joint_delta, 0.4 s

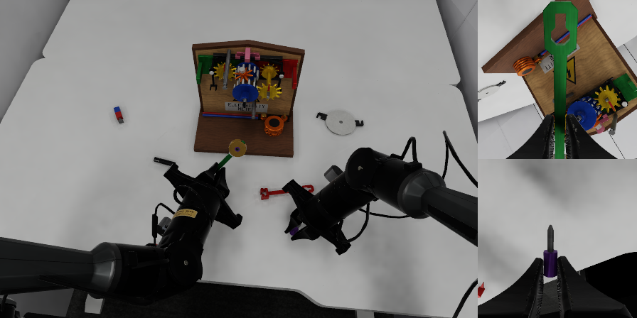R joints 22 97 -48 30 48 42, 228 -126 84, -12 38 -92, -68 -71 -21, 9. L joints -69 100 -47 -86 -54 -99, 292 27 168, 89 -12 -43, 35 79 51, 7. Camera 16 -43 702, 50 5 -87, 10 -99 0

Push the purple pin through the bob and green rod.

R476497406821627240491 L500500500500500500493
